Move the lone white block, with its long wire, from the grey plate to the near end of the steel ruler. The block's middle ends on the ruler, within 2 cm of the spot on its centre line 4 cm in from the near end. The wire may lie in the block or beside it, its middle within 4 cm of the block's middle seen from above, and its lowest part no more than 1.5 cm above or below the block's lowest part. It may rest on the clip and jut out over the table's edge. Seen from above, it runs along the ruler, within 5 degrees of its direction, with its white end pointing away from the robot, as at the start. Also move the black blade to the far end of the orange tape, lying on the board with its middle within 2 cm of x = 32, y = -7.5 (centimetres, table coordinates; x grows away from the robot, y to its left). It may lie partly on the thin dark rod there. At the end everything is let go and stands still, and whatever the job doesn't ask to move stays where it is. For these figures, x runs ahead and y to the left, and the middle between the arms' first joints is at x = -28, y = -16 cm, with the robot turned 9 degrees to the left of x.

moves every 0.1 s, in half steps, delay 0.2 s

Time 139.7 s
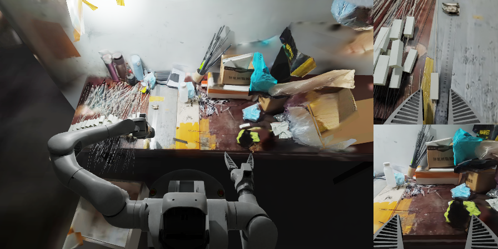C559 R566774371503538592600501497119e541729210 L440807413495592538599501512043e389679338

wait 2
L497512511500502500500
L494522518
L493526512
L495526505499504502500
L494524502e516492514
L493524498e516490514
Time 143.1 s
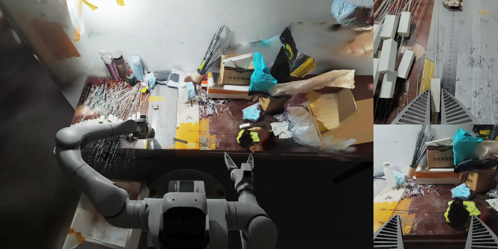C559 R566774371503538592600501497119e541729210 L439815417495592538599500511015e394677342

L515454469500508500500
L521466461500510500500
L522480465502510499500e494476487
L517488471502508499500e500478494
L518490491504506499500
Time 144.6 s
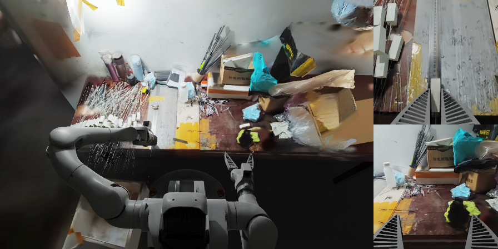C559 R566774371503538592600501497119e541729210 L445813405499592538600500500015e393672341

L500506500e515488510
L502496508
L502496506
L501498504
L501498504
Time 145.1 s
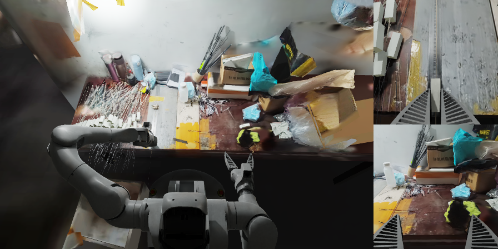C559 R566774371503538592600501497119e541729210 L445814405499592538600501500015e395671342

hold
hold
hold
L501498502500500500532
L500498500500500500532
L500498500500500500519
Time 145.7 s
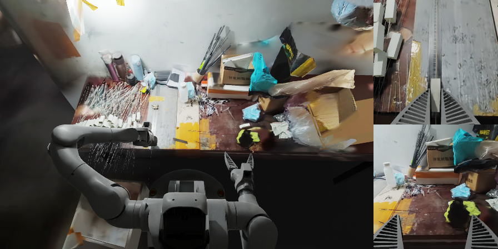C559 R566774371503538592600501497119e541729210 L445814405499592538600500501028e395671342

hold
hold
hold
hold
L501476496
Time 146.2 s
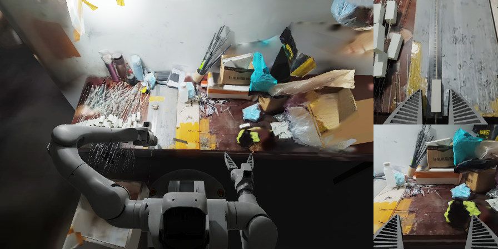C559 R566774371503538592600501497119e541729210 L445814405499592538600500501045e394670341

L500450494
L500422484
L498406469
L499438480
L499476498
hold
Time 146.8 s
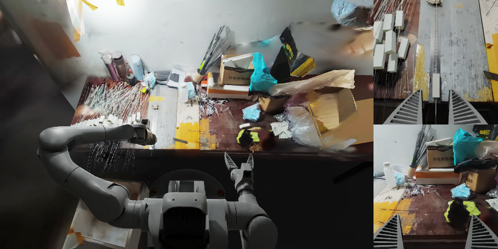C559 R566774371503538592600501497119e541729210 L445798401500592538600500501045e390664334

L498502499
hold
L498502499
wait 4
R482504511496492499460
R464508522491484498460
R450508536489478499460
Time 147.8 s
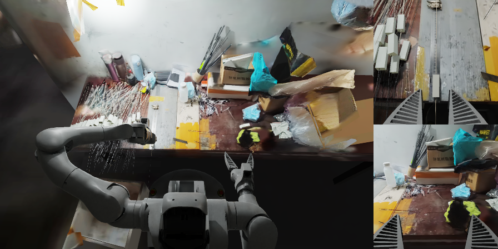C559 R565774371502539592600501498109e542731211 L445798400499592538600500501045e389663333

R441508543489474499460
R450502538493478498463
R450502538493478496486
R442508540489476497500
R454502535491480496500
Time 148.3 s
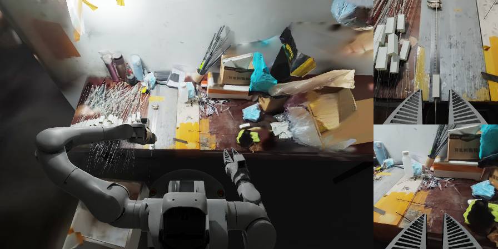C559 R552778379484549586598500518027e554751228 L445798400499592538600500501045e389663333

R452502538493478496500
R441508541489472497500
R454506535491478496500
R456504537492480494500
R445514535488474493500
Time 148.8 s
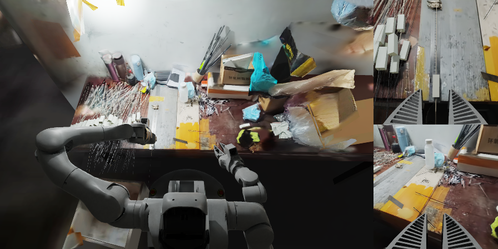C559 R539781388469558576593500537027e569766255 L445798400499592538600500501045e389663333

R474510536489482490500e642470630
R467512540487478489500e632458651
R457514549484472488500e614448670
R471508547489476489500e580450638
R486500557496480486500e549452619
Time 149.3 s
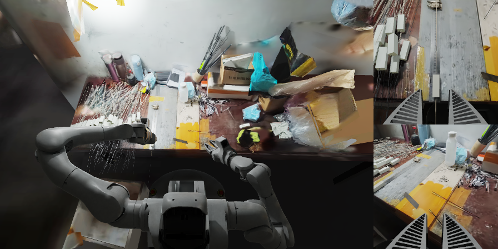C559 R522787391455566560582504556027e589763279 L445798400499592538600500501045e389663333

R456510543491474490500
R471498537494482493500
R474498542495482491500e522448589
R454516535491472488500e518434607
R481492544498484492500
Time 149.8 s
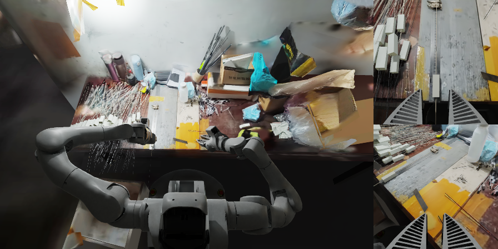C559 R513792398451575544570504572027e598753307 L445798400499592538600500501045e389663333

R478486549500484494500
R454516531493474489500e489440592
R452506544494470487500e479426605
R460494558498472486500
R455496547500470484500
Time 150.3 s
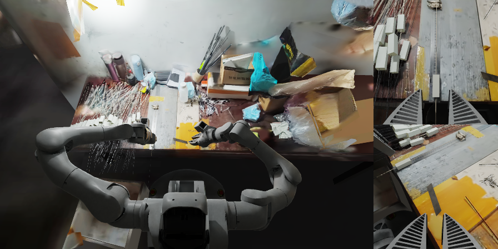C559 R503799403450583525552505586027e597740327 L445798400499592538600500501045e389663333

R455502533500472485500
R467492525502482491500
R477498516502484491500e478454541
R481512507501482487500e475454540
R479500514502484491500
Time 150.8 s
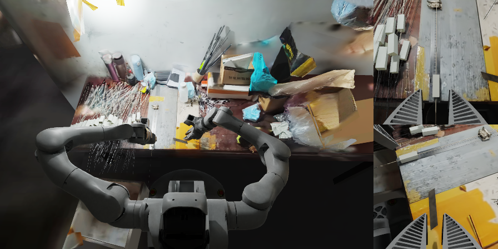C559 R496804408458590513533502594027e588728344 L445798400499592538600500501045e389663333

R483500513503490495500
R488506507
R491510505
R494512502
R494512500
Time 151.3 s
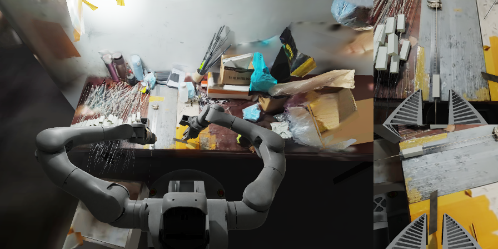C559 R492805409461591510526500597027e584723349 L445798400499592538600500501045e389663333

R494514502e499492504
R495514503e501490504
R496500507
R497498503
hold
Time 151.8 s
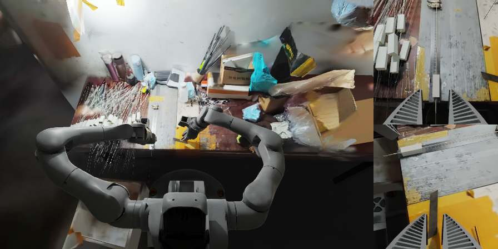C559 R491808410461591510526500597027e583723349 L445798400499592538600500501045e389663333

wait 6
R487510499500502500500
R479516499
R478516496498504501500
R485514498
R491516496
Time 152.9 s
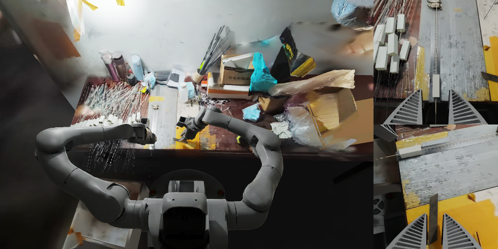C559 R489809410461591511527500596027e581724350 L445798400499592538600500501045e389663333

R494514500
R494508502
R498510501e503492503
R502514499e505492503
R500502508
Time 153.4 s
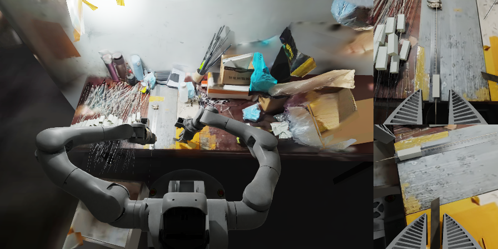C559 R486813409461591510528501596027e579726350 L445798400499592538600500501045e389663333

R501502504
R502504501
R500506500
R500506500
R501506498
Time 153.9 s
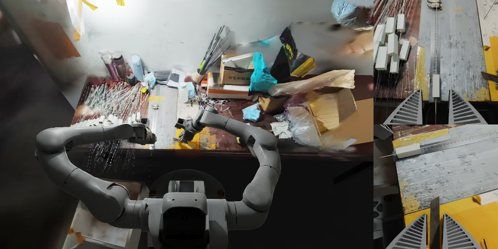C559 R486814410461591511528500596027e579725350 L445798400499592538600500501045e389663333

R501506498
R502506499
R502504499
R502504499
hold
hold
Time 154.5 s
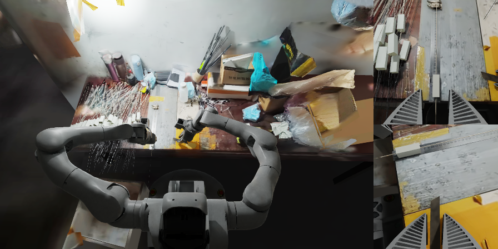C559 R486814410461591511528501596027e579725350 L445798400499592538600500501045e389663333

hold
R502500499502500499481
R502500499502500499481
R502500501500502500493
hold
hold
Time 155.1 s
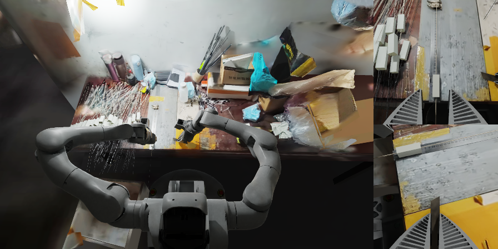C559 R486814410461591512528500596012e579725350 L445798400499592538600500501045e389663333

hold
R502500499500500500504
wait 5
R503488503
R503476505
R515458533500496500500
R524446558500494500500
R531460579502494499500
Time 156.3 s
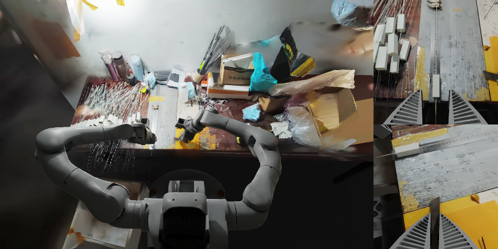C559 R487812411461591511527500596012e579724350 L445798400499592538600500501045e389663333

R527476576502492501500
R520486559502494501500
R515496550502496501500
R513508542502494499500
R512512538
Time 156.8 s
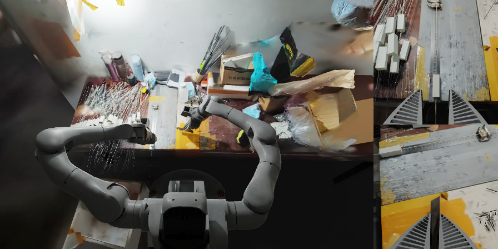C559 R496807427460591509523501597012e576717354 L445798400499592538600500501045e389663333

R506508531
R504506522501496502500
R501510510
R501514504
R500516500
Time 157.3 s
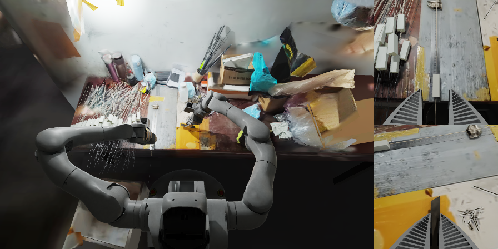C559 R498809434460591508521500598012e572717355 L445798400499592538600500501045e389663333

R501514502
R498510501
R498510499
R497512497
R499510496
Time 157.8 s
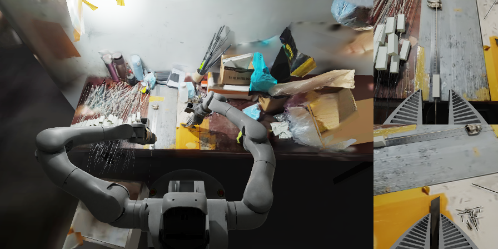C559 R499812435459591508521500598012e570719355 L445798400499592538600500501045e389663333

R499506496
R499506498
R500504500
hold
hold
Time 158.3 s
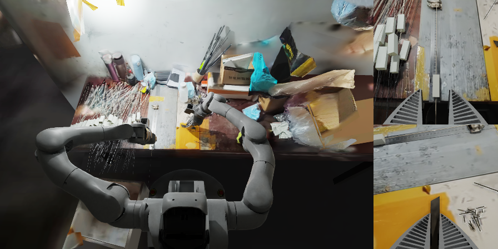C559 R499814435459591508521501598012e570720355 L445798400499592538600500501045e389663333

hold
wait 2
R498500499499498498514
R500500500499498498510
R499498502502500499506
hold
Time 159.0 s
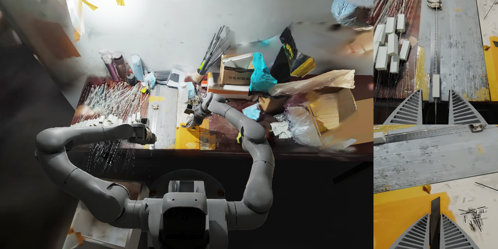C559 R498814434460591507519501598021e569720355 L445798400499592538600500501045e389663333

hold
hold
R502478499
R502456499
R512424499
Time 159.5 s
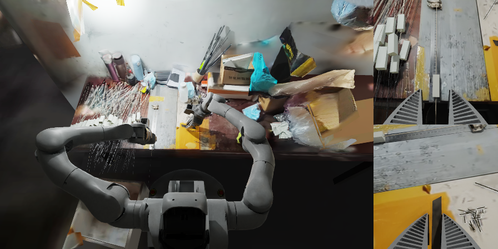C559 R499814434461592508519500598021e571718355 L445798400499592538600500501045e389663333

R524406496
R519438501
R507476502
R497494497
R497496497
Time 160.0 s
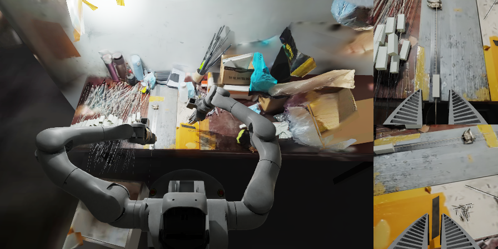C559 R503800434461592509519499598021e576712356 L445798400499592538600500501045e389663333

R498496499
R496496499
R496496499
hold
hold
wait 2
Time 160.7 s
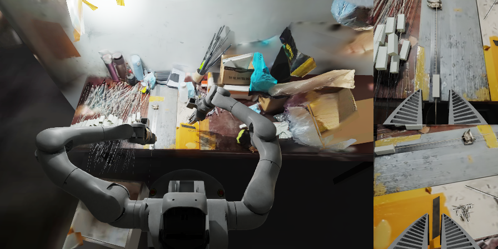C559 R502799434460591508520500598021e577712356 L445798400499592538600500501045e389663333

hold
hold
hold
hold
hold
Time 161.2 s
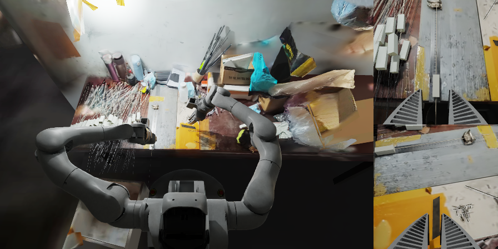C559 R502799434460591508520500598021e577712356 L445798400499592538600500501045e389663333

hold
hold
hold
hold
hold
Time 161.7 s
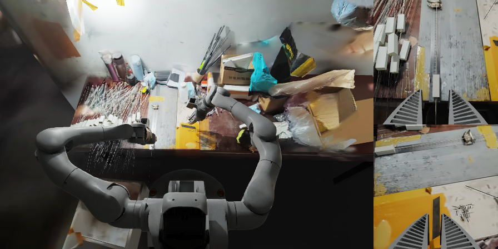C559 R502799434460591508520500598021e577712356 L445798400499592538600500501045e389663333

done
